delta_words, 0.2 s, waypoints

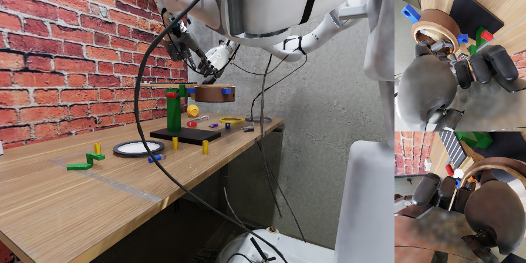R 26 20 923, -61 70 36, 52 2 85, 11, tips -59 -153 225, -58 -172 225, -30 -140 134, -6 -137 139, 10 -146 127. L 1 -57 827, 46 89 8, -52 19 83, 53, tips -66 140 220, -64 204 220, -28 153 120, -7 157 116, 12 161 110. Camera 242, 0 22 98, 100 0 0

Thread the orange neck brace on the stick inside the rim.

R left 3 up 1 away 5 cw 1 tipleft 1 open 12t497504502i499498501m500500500 L right 0 tipaway 0 open 2t500500500i500500500
